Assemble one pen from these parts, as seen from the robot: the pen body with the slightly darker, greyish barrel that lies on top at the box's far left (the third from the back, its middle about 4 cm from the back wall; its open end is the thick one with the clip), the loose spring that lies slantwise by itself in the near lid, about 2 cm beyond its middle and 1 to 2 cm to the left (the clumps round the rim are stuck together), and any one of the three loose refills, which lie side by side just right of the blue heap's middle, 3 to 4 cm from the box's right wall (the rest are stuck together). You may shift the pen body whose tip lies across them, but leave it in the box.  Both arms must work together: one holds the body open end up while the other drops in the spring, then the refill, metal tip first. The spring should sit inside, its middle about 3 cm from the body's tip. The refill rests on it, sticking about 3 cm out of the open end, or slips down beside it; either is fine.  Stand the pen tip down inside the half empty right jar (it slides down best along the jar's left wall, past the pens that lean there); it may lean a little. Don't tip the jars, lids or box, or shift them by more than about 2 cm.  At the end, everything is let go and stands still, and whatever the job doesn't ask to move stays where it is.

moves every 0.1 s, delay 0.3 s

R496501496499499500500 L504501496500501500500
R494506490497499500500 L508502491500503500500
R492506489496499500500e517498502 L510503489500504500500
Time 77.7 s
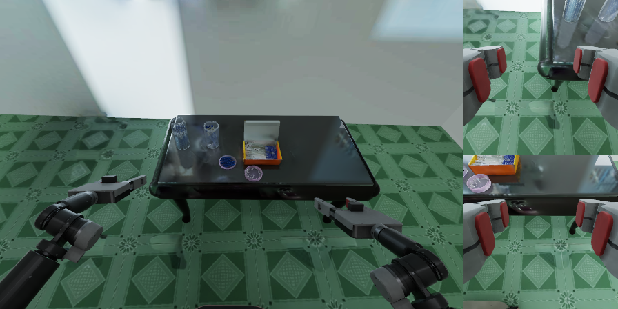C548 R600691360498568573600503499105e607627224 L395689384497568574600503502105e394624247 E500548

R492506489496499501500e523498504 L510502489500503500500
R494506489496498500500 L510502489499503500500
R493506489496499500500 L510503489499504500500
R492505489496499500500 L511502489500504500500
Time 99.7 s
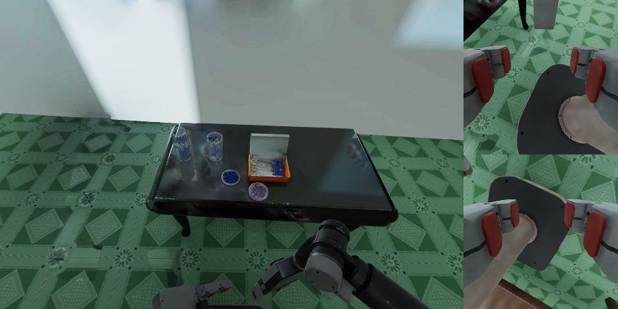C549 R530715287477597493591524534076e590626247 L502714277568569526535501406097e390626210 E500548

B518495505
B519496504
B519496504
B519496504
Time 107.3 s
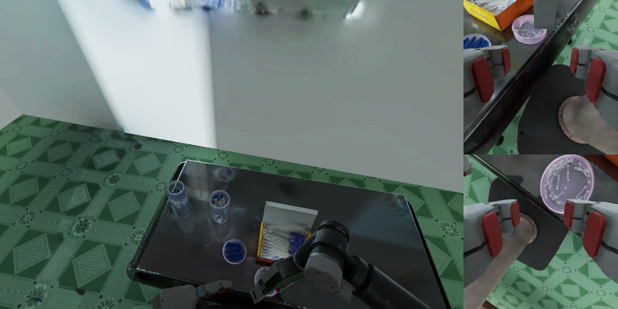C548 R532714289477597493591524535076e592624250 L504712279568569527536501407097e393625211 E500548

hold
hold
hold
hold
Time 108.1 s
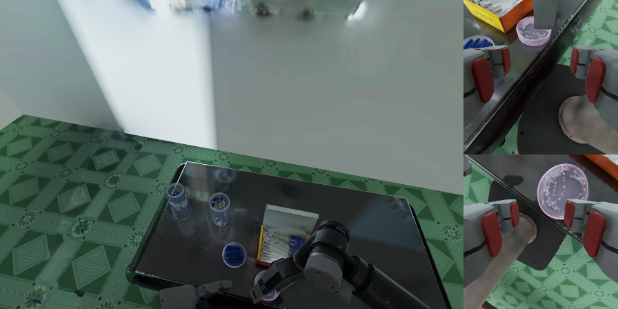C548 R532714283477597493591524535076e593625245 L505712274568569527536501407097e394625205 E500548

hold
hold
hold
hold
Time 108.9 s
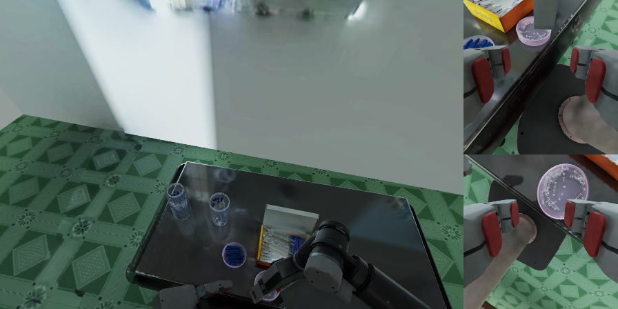C548 R532714283477597493591524535076e593625245 L505712274568569527536501407097e394625205 E500548

hold
hold
hold
hold
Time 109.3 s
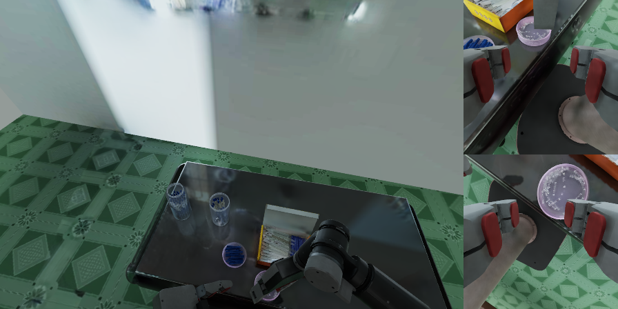C548 R532714283477597493591524535075e593625245 L505712274568569527536501407097e394625205 E500548

hold
hold
hold
hold
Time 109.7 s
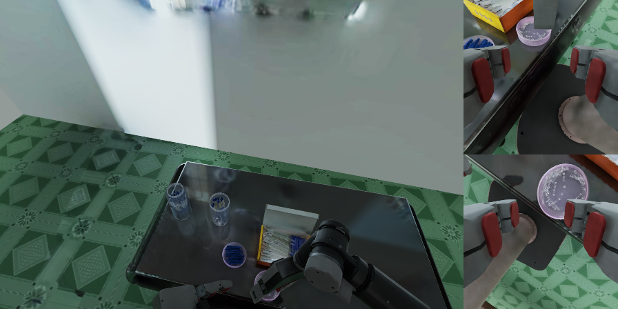C548 R532714283477597493591524535074e593625245 L505712274568569527536501407097e394625205 E500548

hold
hold
hold
hold
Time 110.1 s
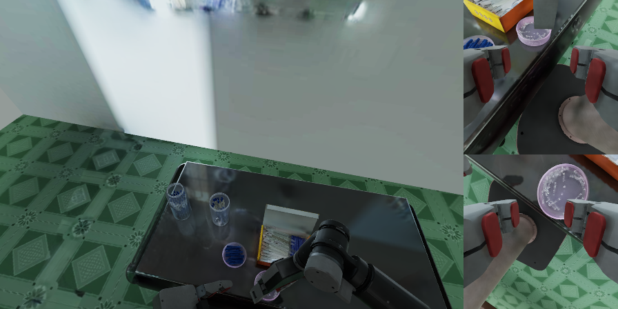C548 R532714283477597493591524535075e593625245 L505712274568569527536501407097e394625205 E500548

hold
hold
hold
hold
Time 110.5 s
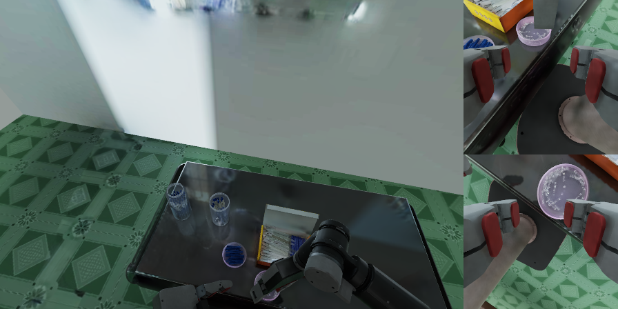C548 R532714283477597493591524535074e593625245 L505712274568569527536501407097e394625205 E500548

hold
hold
hold
hold
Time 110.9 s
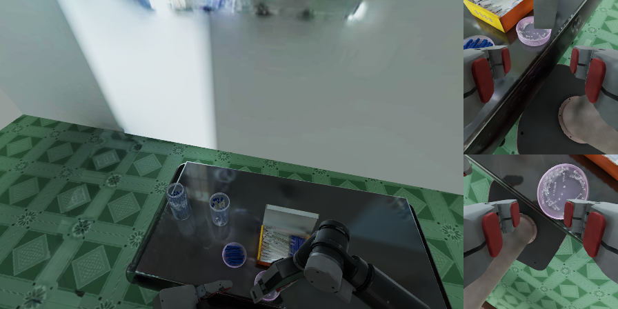C548 R532714283477597493591524535075e593625245 L505712274568569527536501407097e394625205 E500548

hold
hold
hold
hold
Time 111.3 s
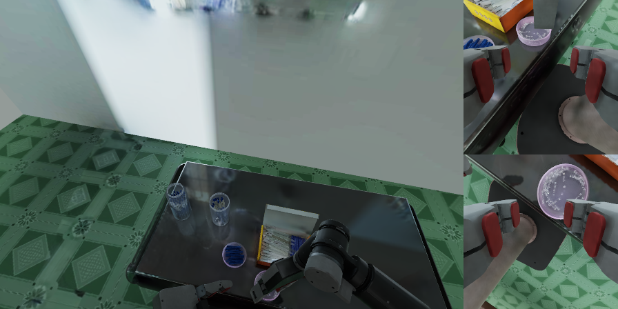C548 R532714283477597493591524535076e593625245 L505712274568569527536501407097e394625205 E500548

hold
hold
hold
hold
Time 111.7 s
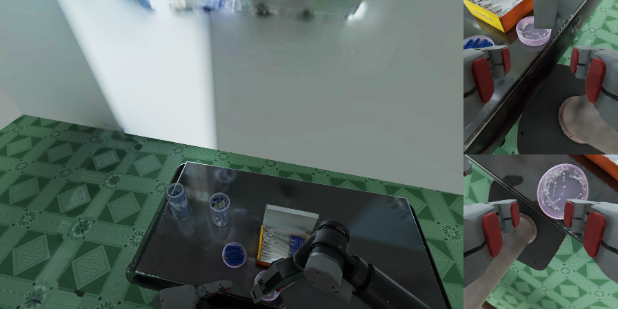C548 R532714283477597493591524535075e593625245 L505712274568569527536501407097e394625205 E500548

hold
hold
hold
hold
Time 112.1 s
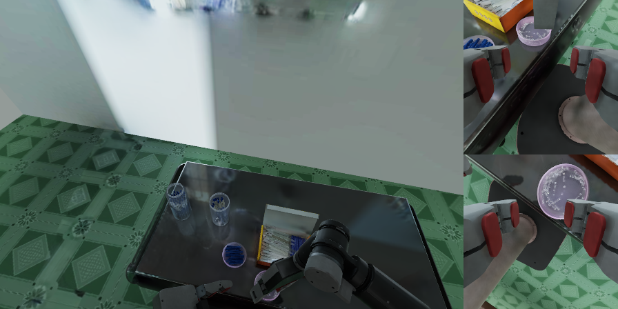C548 R532714283477597493591524535076e593625245 L505712274568569527536501407097e394625205 E500548

hold
hold
hold
hold
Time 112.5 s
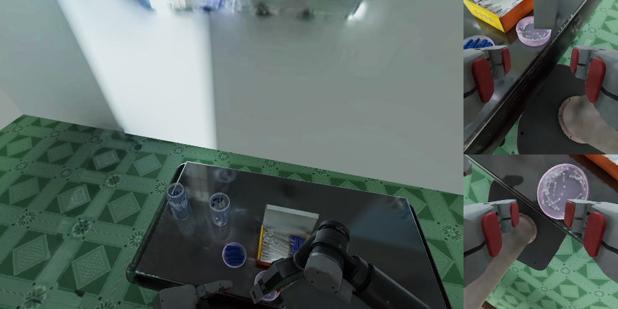C548 R532714283477597493591524535076e593625245 L505712274568569527536501407097e394625205 E500548

hold
hold
hold
hold
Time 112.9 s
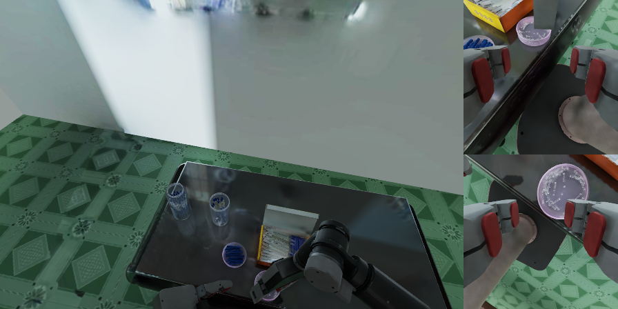C548 R532714283477597493591524535076e593625245 L505712274568569527536501407097e394625205 E500548

hold
hold
hold
hold
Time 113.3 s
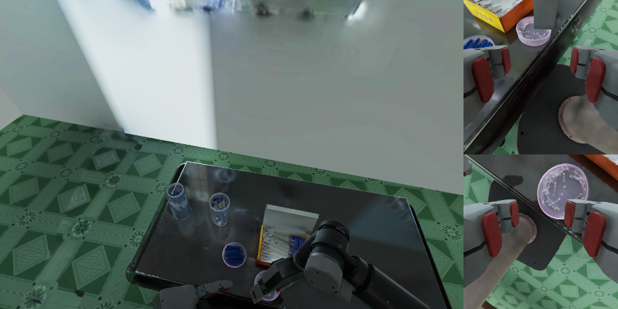C548 R532714283477597493591524535075e593625245 L505712274568569527536501407097e394625205 E500548

hold
hold
hold
hold
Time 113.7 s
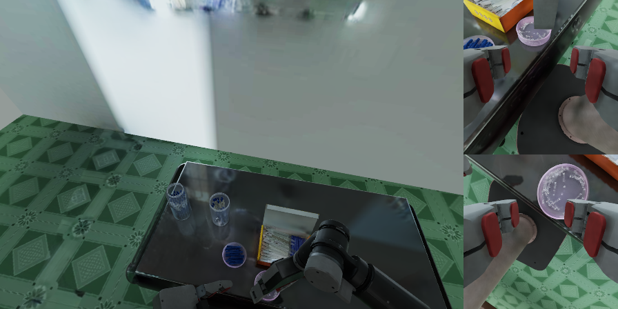C548 R532714283477597493591524535075e593625245 L505712274568569527536501407097e394625205 E500548

hold
hold
hold
hold
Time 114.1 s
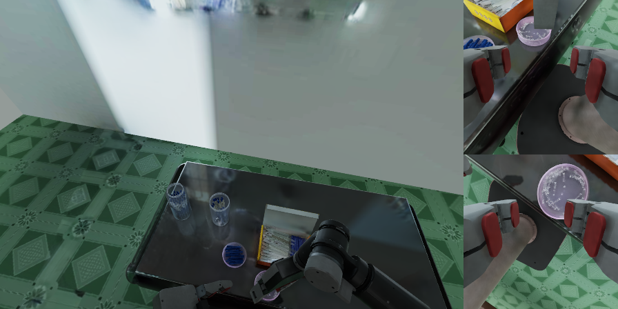C548 R532714283477597493591524535074e593625245 L505712274568569527536501407097e394625205 E500548

hold
hold
hold
hold
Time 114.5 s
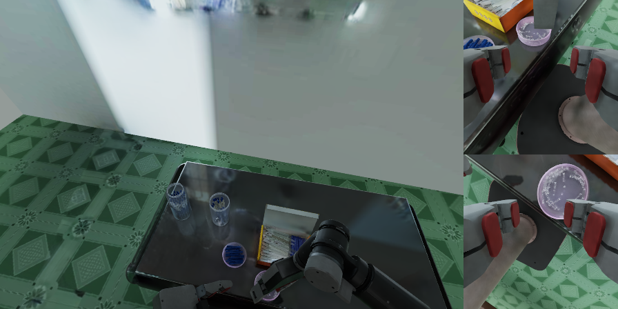C548 R532714283477597493591524535074e593625245 L505712274568569527536501407097e394625205 E500548

hold
hold
hold
hold
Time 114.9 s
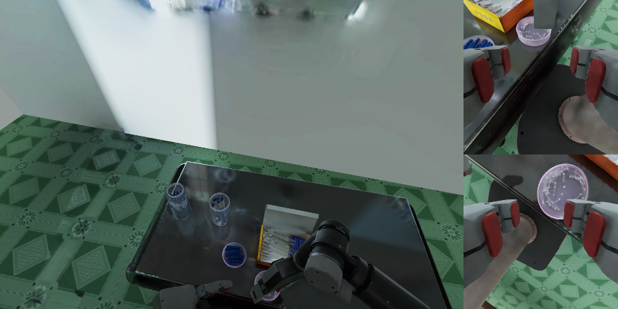C548 R532714283477597493591524535075e593625245 L505712274568569527536501407097e394625205 E500548

hold
hold
hold
hold
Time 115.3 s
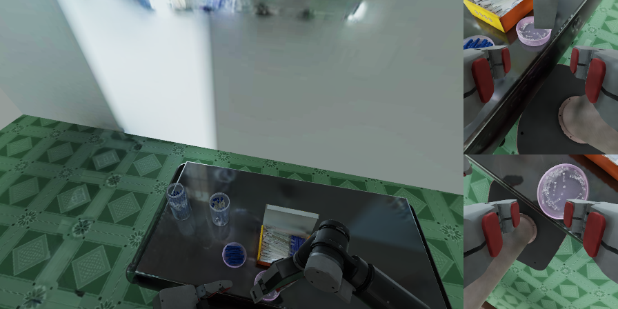C548 R532714283477597493591524535076e593625245 L505712274568569527536501407097e394625205 E500548

hold
hold
hold
hold
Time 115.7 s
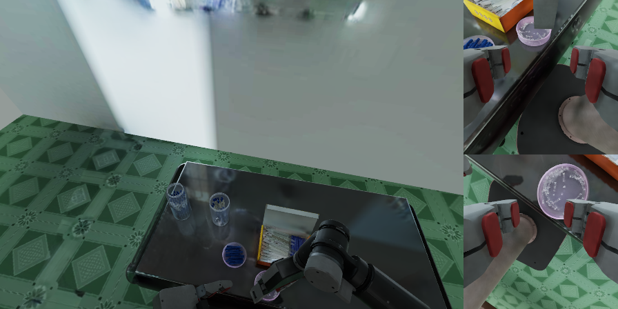C548 R532714283477597493591524535076e593625245 L505712274568569527536501407097e394625205 E500548

hold
hold
hold
hold
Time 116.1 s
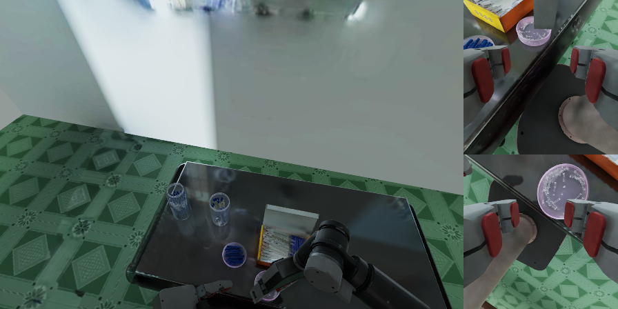C548 R532714283477597493591524535076e593625245 L505712274568569527536501407097e394625205 E500548

hold
hold
hold
hold
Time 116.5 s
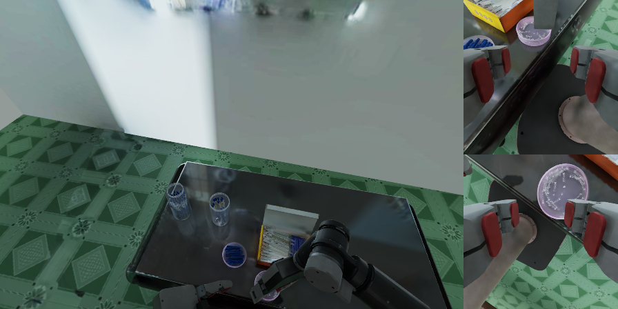C548 R532714283477597493591524535076e593625245 L505712274568569527536501407097e394625205 E500548

hold
hold
hold
hold
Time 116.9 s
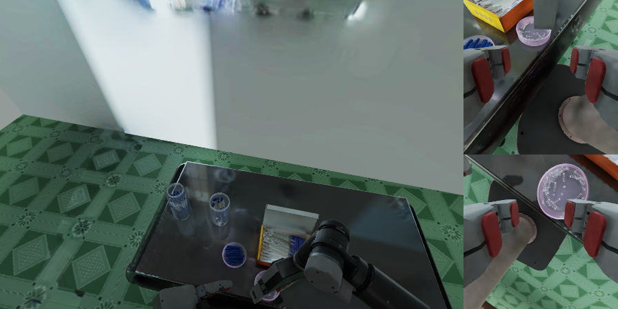C548 R532714283478597493591524535075e593625245 L505712274568569527536501407097e394625205 E500548

hold
hold
hold
hold
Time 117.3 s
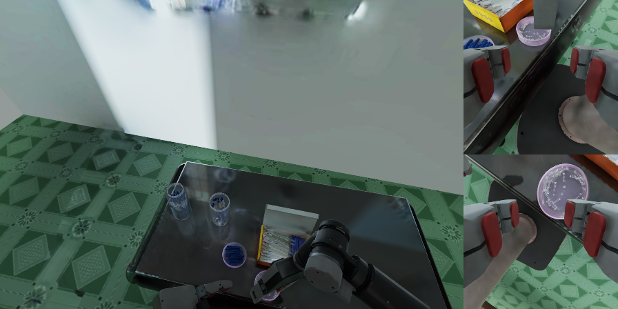C548 R532714283478597493591524535074e593625245 L505712274568569527536501407097e394625205 E500548

hold
hold
hold
hold
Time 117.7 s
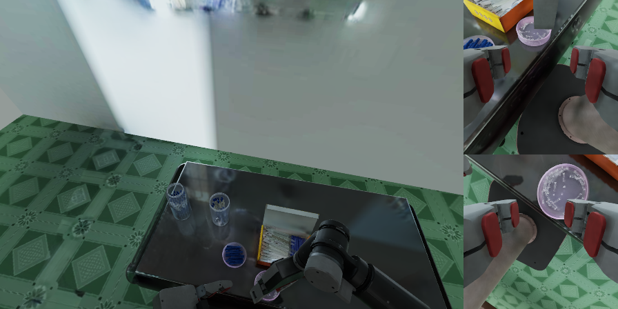C548 R532714283478597493591524535074e593625245 L505712274568569527536501407097e394625205 E500548

hold
hold
hold
hold
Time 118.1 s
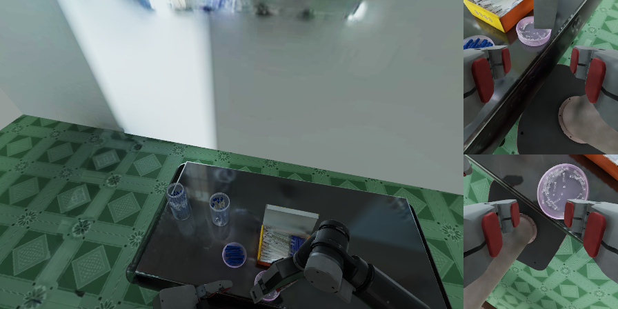C548 R532714283478597493591524535074e593625245 L505712274568569527536501407097e394625205 E500548

hold
hold
hold
hold
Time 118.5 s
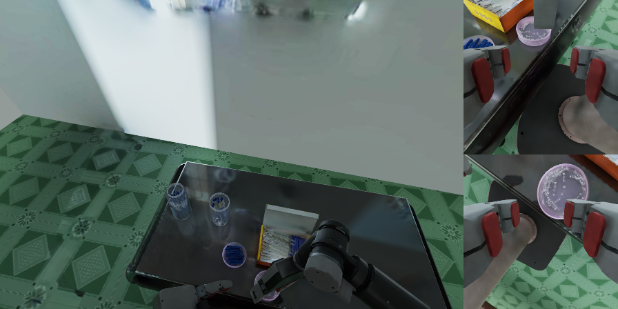C548 R532714283478597493591524535074e593625245 L505712274568569527536501407097e394625205 E500548

hold
hold
hold
hold
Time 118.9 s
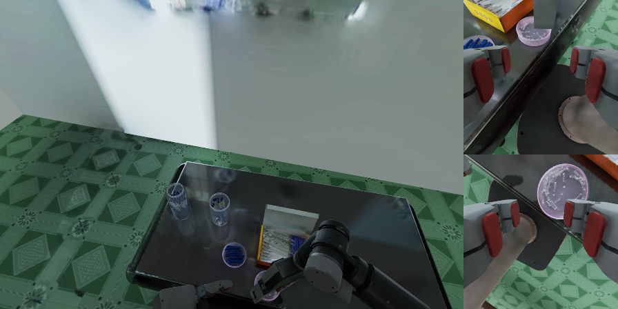C548 R532714283478597493591524535075e593625245 L505712274568569527536501407097e394625205 E500548

hold
hold
hold
hold
